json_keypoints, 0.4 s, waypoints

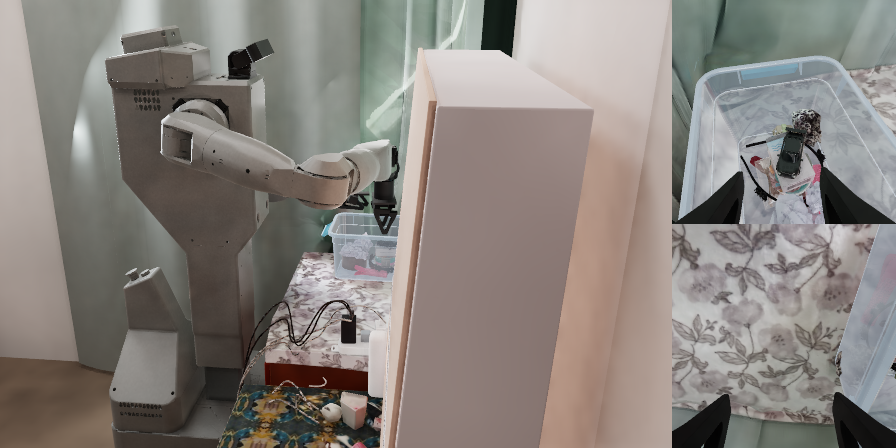R 498 -3 231, 1 -1 -100, -12 99 -1, 61. L 420 221 220, 88 -23 -41, -26 -97 1, 47. Camera 560 -1747 873, -11 93 -34, 99 12 0
{"right": {"points": [496.7, -2.3, 350.9, 502.2, -43.3, 231.2, 492.8, 37.3, 230.6]}, "left": {"points": [314.2, 249.4, 269.4, 411.4, 188.6, 220.6, 428.6, 253.8, 220.2]}}

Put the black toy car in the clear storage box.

{"right": {"points": [496.8, -2.5, 350.6, 502.3, -44.3, 230.9, 492.8, 37.8, 230.4]}, "left": {"points": [297.6, 252.8, 275.1, 395.7, 192.8, 226.8, 412.2, 258.7, 226.3]}}
